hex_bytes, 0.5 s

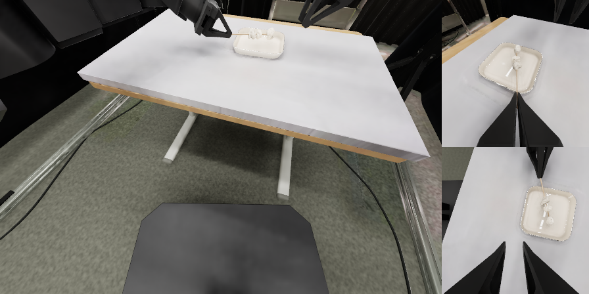R 193 123 409, -48 88 2, 5 1 100, 29. L 21 180 483, 82 56 14, 17 0 -99, 1. Base. Camera 226, 1 86 51, 100 -1 0

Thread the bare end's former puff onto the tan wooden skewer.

7EE8127DC7F1803812B2A7887EF84680B7FE802FFF800800800
